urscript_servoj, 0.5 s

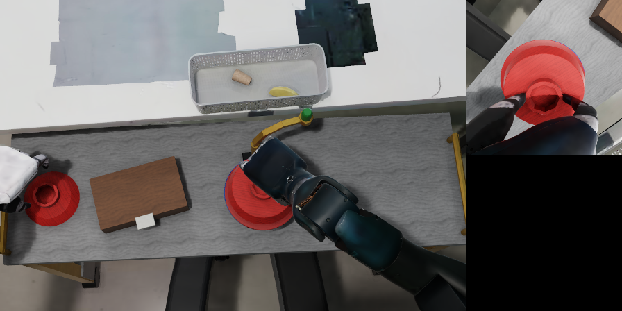R joints -39 -21 45 -9 -61 8 55, 408 -43 10, 0 -1 -100, 70 71 -1, 47, tips -3 84 170, -4 152 178, -13 98 123, -34 102 116, -48 104 110. L joints -22 57 -29 13 41 -17 -10, 424 370 -7, -6 3 -100, 86 -50 -7, 67, tips 1 106 135, 1 197 134, 10 127 91, 27 127 89, 49 130 87. Camera 172 20 1004, 28 -1 -96, -4 -100 0
servoj([-0.6828, -0.3734, 0.7828, -0.1541, -1.0675, 0.1399, 0.9633]) # right
rq_move(129) # right
set_thumb([-0.003, 0.084, 0.170]) # right
set_index([-0.004, 0.152, 0.178]) # right
set_middle([-0.013, 0.098, 0.123]) # right
set_ring([-0.034, 0.102, 0.116]) # right
set_little([-0.048, 0.104, 0.110]) # right
servoj([-0.3857, 1.0007, -0.4976, 0.2241, 0.7080, -0.2934, -0.1757]) # left
rq_move(33) # left
set_thumb([0.001, 0.106, 0.135]) # left
set_index([0.001, 0.197, 0.134]) # left
set_middle([0.010, 0.127, 0.091]) # left
set_ring([0.027, 0.127, 0.089]) # left
set_little([0.049, 0.130, 0.087]) # left

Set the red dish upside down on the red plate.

servoj([-0.6607, -0.3627, 0.7661, -0.1313, -1.0809, 0.1078, 0.9482]) # right
rq_move(255) # right
rq_move(24) # left
set_index([0.001, 0.197, 0.135]) # left
